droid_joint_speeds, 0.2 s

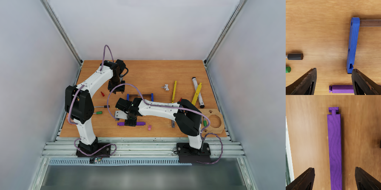R joints 66 114 86 -48 -5 -22, 161 92 71, 1 25 -97, 100 -2 0, 50. L joints -22 111 97 -75 0 -23, 341 164 134, 0 0 -100, 0 -100 0, 46. Camera -107 4 858, 51 0 -86, 0 -100 0

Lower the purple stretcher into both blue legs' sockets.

[0.00, 0.04, 0.00, 0.03, 0.00, -0.01, 0.45, 0.00, 0.00, 0.00, 0.00, 0.00, 0.00, 0.50]
